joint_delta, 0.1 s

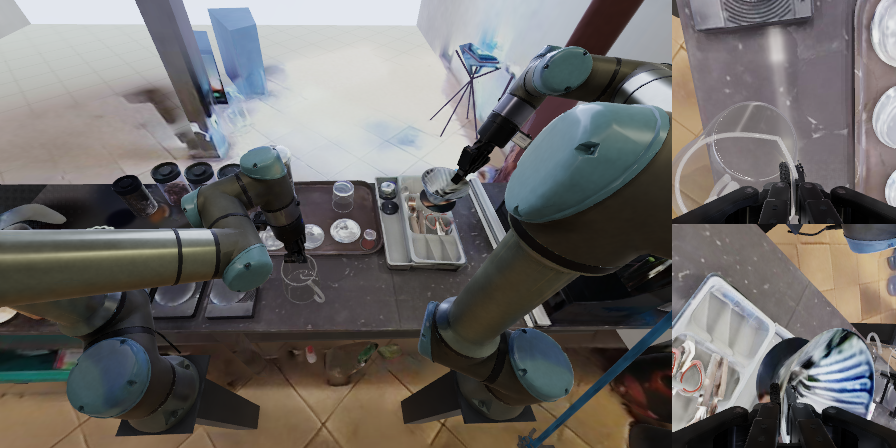R joints 65 -87 95 -71 -72 -59, 437 -350 280, -27 46 -85, -43 73 53, 6. L joints 28 -97 128 -129 -98 35, 282 67 147, -5 -17 -98, 99 -12 -3, 5. Camera -106 -4 772, 63 -3 -78, -3 -100 1

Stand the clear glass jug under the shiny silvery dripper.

R500500500500500500494 L577424548548487631495
